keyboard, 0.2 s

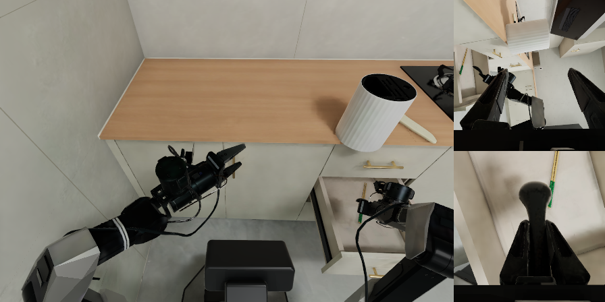R 522 774 395, 21 81 55, 94 0 -35, 22. L 25 422 355, 79 0 61, 9 -99 -11, 74. Camera 753, -1 75 66, 100 1 0

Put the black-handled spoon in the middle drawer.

R> d2 f16 w5 x22
